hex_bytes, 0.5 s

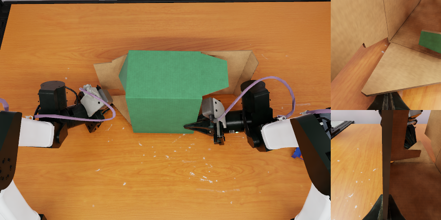R 45 786 294, -98 22 1, 1 2 100, 3. L -168 837 379, 72 49 49, 50 12 -86, 0. Camera 850, -2 92 40, 100 2 0

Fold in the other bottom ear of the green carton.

800800800800800800FFF9D98577E37CF871740FFF
